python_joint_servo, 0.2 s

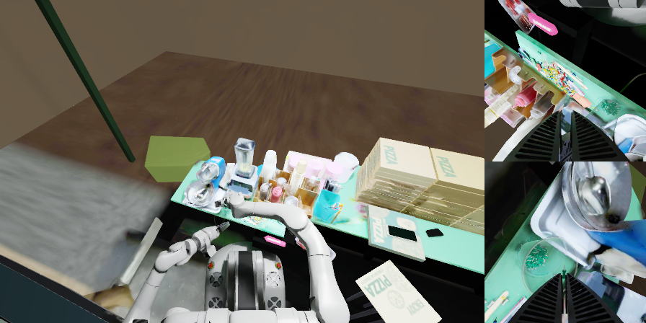R joints 11 -4 -109 -79 32 -54 28, 666 111 117, 53 14 -84, 80 24 55, 4. L joints 102 44 -14 -137 68 -47 -37, 483 115 160, 66 -54 -52, 16 78 -61, 15. Camera -47 35 1247, 68 -1 -73, -1 -100 1
right.servo_j([0.197, -0.069, -1.897, -1.383, 0.561, -0.945, 0.496])
right.gripper.move(0.004)
left.servo_j([1.778, 0.769, -0.250, -2.384, 1.180, -0.816, -0.644])
left.gripper.move(0.015)

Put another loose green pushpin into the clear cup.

right.servo_j([0.134, 0.023, -1.916, -1.227, 0.530, -0.878, 0.517])
right.gripper.move(0.000)
